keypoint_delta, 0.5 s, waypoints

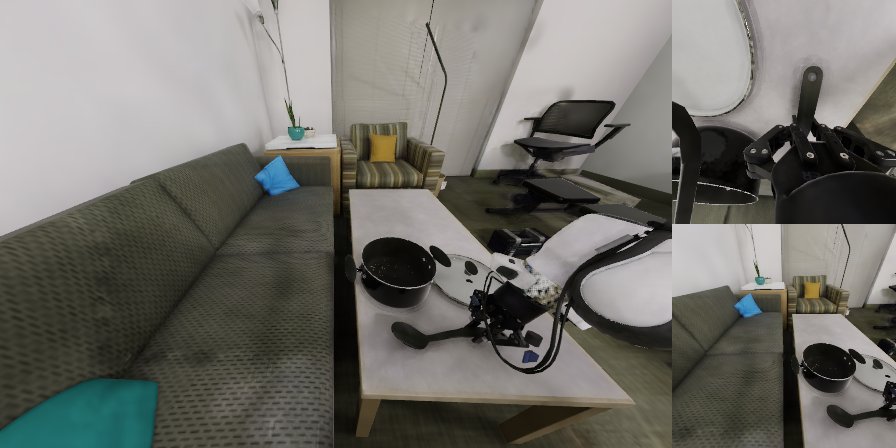R 340 491 247, -33 94 -1, 4 0 -100, 26. Camera 526, -1 54 84, 100 1 0

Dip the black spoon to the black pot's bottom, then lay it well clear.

R504514498500500474498499526
